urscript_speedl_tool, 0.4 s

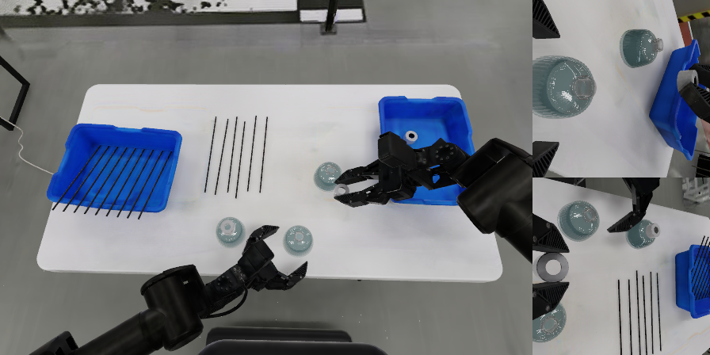R 149 710 267, -69 72 7, 12 1 99, 34. L 46 820 169, 68 51 52, 61 -1 -79, 103. Camera 856, -3 92 39, 100 3 0

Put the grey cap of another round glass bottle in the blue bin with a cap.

speedl(in_tool([-0.147, 0.182, -0.146, -0.72, -0.06, 0.77]), a=5) # right
rq_move(205) # right
speedl(in_tool([0.047, -0.035, -0.213, 0.00, 0.00, 0.00]), a=5) # left
rq_move(1) # left
